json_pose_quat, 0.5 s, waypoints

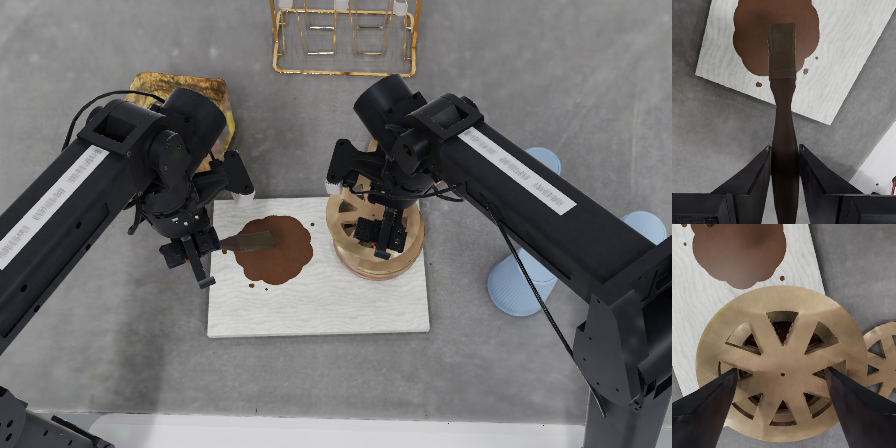R 328 -37 103, 3 24 -97, 98 -22 -3, 65. L 264 186 145, -4 -1 -100, -90 -43 4, 20. Camera 3 2 856, 38 2 -93, 2 -100 -1
{"right": {"position": [0.328, -0.037, 0.103], "rotation": [0.088, -0.775, -0.620, -0.088], "gripper": 0.065}, "left": {"position": [0.264, 0.186, 0.145], "rotation": [0.014, 0.845, -0.535, -0.012], "gripper": 0.020}}

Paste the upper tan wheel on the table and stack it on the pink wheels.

{"right": {"position": [0.325, -0.046, 0.084], "rotation": [0.026, -0.771, -0.636, -0.029], "gripper": 0.052}, "left": {"position": [0.267, 0.190, 0.147], "rotation": [0.003, 0.847, -0.531, -0.010], "gripper": 0.000}}
